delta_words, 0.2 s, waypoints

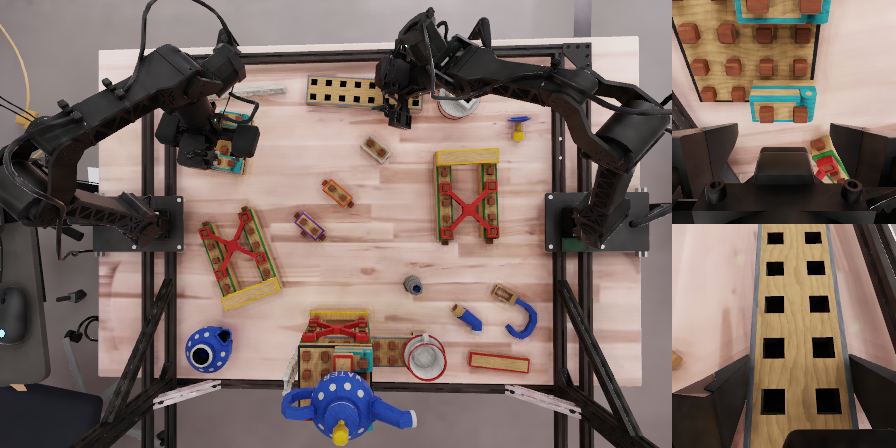R 49 826 286, -64 77 5, 8 1 100, 63. L -282 762 147, -5 94 -34, 99 0 -17, 75. Camera 850, -5 100 0, 100 5 0

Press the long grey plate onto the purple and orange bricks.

R left 2 up 6 near 1 tipaway 1 ccw 1 close 14 L right 8 up 7 away 4 tipaway 1 tipright 1 open 1
